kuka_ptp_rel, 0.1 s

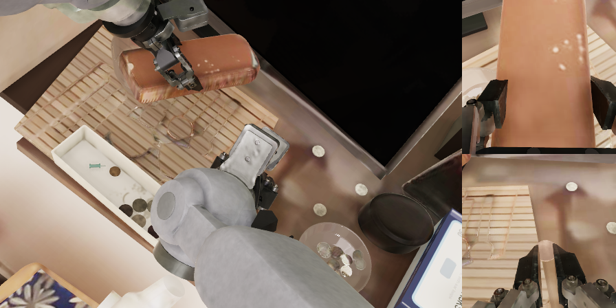R joints -141 -78 84 78 143 2 47, 709 -3 93, 72 2 -69, 5 -100 2, 15. L joints 135 68 -72 -54 -112 26 18, 771 161 123, 50 -34 -80, -56 -83 0, 62. Camera 225 -63 820, 55 12 -83, 52 -82 23

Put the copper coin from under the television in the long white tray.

R: PTP_REL {A1 -0.01, A2 -1.29, A3 0.69, A4 0.83, A5 0.86, A6 -0.45, A7 0.73}
R: GRIP(0.0)
L: GRIP(53.1)
